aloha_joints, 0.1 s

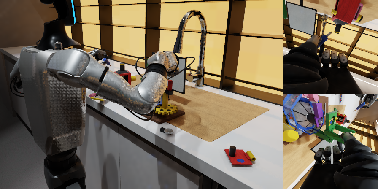R joints -50 -40 22 -1 21 37 24, 386 -25 181, -5 94 -35, -100 -2 7, 17, tips -5 -80 140, -4 -113 142, 3 -82 91, 19 -84 92, 32 -91 85. L joints 11 61 9 -7 18 -13 25, 332 256 166, 75 -53 -38, 57 25 78, 13, tips -1 89 135, -1 117 138, 6 89 85, 19 95 84, 32 100 78. Camera -221 -670 378, 60 73 -33, 77 -64 0
[0.190, 1.070, 0.163, -0.116, 0.321, -0.235, 0.438, 0.16, -0.001, 0.089, 0.135, -0.001, 0.117, 0.138, 0.006, 0.089, 0.085, 0.019, 0.095, 0.084, 0.032, 0.100, 0.078, -0.875, -0.703, 0.386, -0.013, 0.372, 0.650, 0.418, 0.21, -0.005, -0.080, 0.140, -0.004, -0.113, 0.142, 0.003, -0.082, 0.091, 0.019, -0.084, 0.092, 0.032, -0.091, 0.085]

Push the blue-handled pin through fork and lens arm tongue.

[0.093, 1.001, 0.088, -0.088, 0.202, -0.288, 0.397, 0.00, -0.001, 0.088, 0.135, -0.001, 0.117, 0.138, 0.006, 0.089, 0.085, 0.019, 0.095, 0.084, 0.032, 0.100, 0.078, -0.875, -0.703, 0.386, -0.013, 0.372, 0.650, 0.418, 0.00, -0.005, -0.080, 0.141, -0.004, -0.112, 0.141, 0.003, -0.082, 0.091, 0.019, -0.084, 0.092, 0.032, -0.091, 0.085]
